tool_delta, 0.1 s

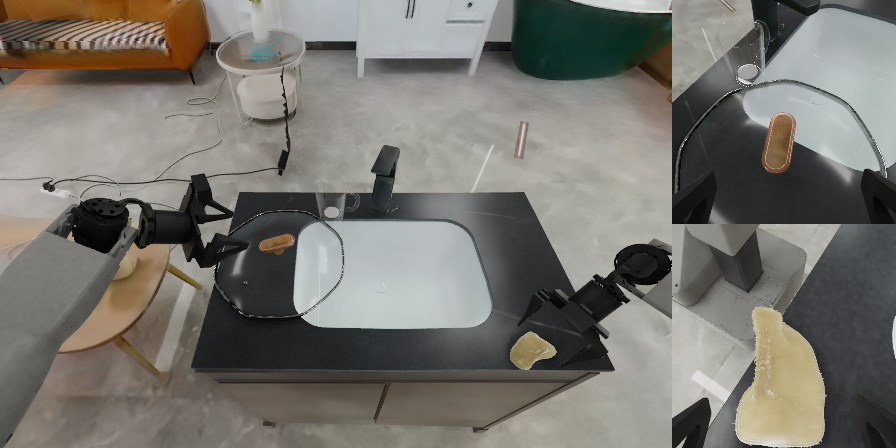R 392 629 231, -56 75 -35, -52 0 85, 89. L -196 496 399, 74 55 39, 47 0 -88, 89. Base. Head 0 50. Camera 664, 0 77 64, 100 0 0

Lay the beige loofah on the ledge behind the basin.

R501496523502502501500 L500500500500500500500 B500500500
